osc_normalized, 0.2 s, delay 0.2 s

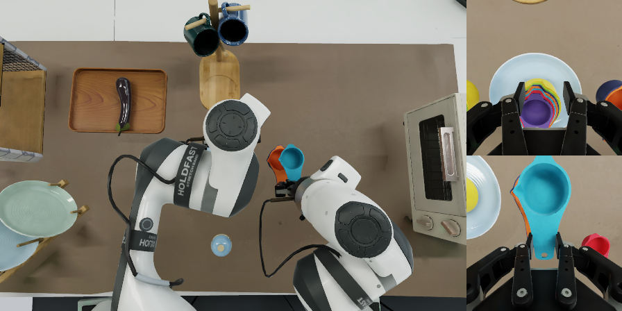R 460 -173 109, 18 0 -98, 8 -100 1, 34. L 572 -2 109, 10 0 -99, 8 -100 0, 50. Camera 461 -5 753, 11 0 -99, 0 -100 0

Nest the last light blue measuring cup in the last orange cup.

[0.007, 0.023, -0.026, 0.006, 0.006, 0.003, 1.00, 0.021, 0.025, 0.004, 0.001, 0.000, -0.003, -0.13]
